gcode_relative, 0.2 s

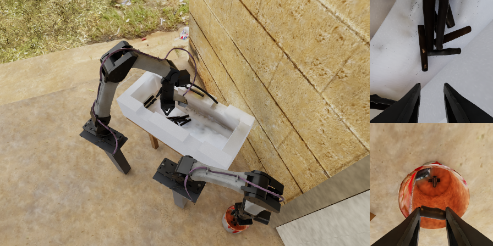R 54 -532 178, 5 -8 -100, -83 -56 0, 32. L 256 21 470, -27 -4 -96, -78 -58 24, 30. Camera -252 -374 1401, 45 26 -85, 50 -87 0

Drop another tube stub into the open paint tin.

T1 G91 G1 X-0.3 Y-0.1 Z0.3 A0.0 B0.0 C0.0 S30.2
T2 G91 G1 X0.0 Y0.0 Z0.0 A0.0 B0.0 C0.0 S30.0
